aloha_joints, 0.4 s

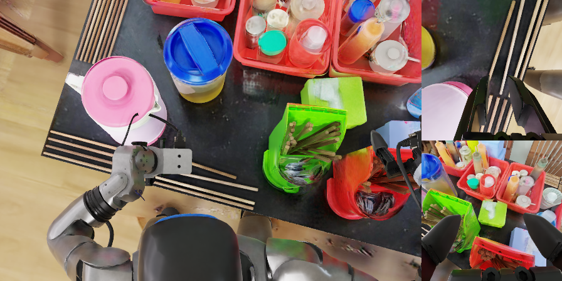R joints 58 -72 -102 -14 74 67 45, 191 -340 341, 79 16 -59, 18 -98 -3, 82. L joints -30 39 -42 -29 29 52 -75, 200 52 89, 5 -40 -92, -99 11 -10, 23. Camera 89 -22 1031, 16 -2 -99, -10 -100 0
[-0.522, 0.681, -0.726, -0.512, 0.505, 0.908, -1.313, 0.29, 1.021, -1.253, -1.787, -0.247, 1.285, 1.162, 0.777, 1.00]

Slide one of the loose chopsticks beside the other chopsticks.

[-0.832, 0.514, -1.078, -0.159, 0.490, 0.825, -1.333, 0.28, 1.022, -1.253, -1.787, -0.247, 1.283, 1.160, 0.777, 1.00]
